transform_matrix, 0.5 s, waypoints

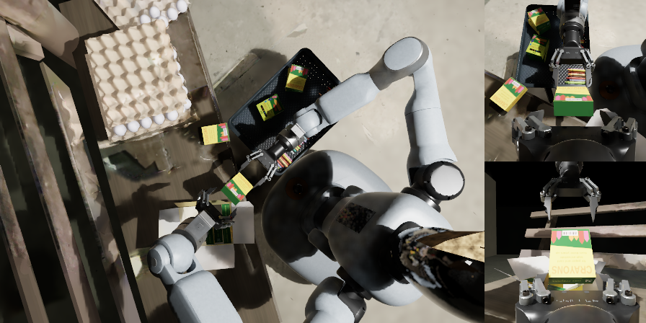R 390 111 154, 13 99 6, 99 -13 0, 66. L 404 191 246, -6 -53 -84, -99 11 -1, 86. Camera 404 111 1242, 3 -4 -100, -78 -63 0
right matrix: -0.007 0.992 0.125 0.390 -0.058 -0.126 0.990 0.111 0.998 0.000 0.059 0.154; gripper: 0.066
left matrix: -0.099 -0.993 -0.056 0.404 -0.839 0.114 -0.532 0.191 0.535 -0.006 -0.845 0.246; gripper: 0.086

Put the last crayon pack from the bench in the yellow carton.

right matrix: -0.007 0.992 0.125 0.390 -0.058 -0.125 0.990 0.111 0.998 0.000 0.059 0.154; gripper: 0.050
left matrix: -0.108 -0.992 -0.065 0.398 -0.839 0.126 -0.529 0.170 0.533 -0.003 -0.846 0.214
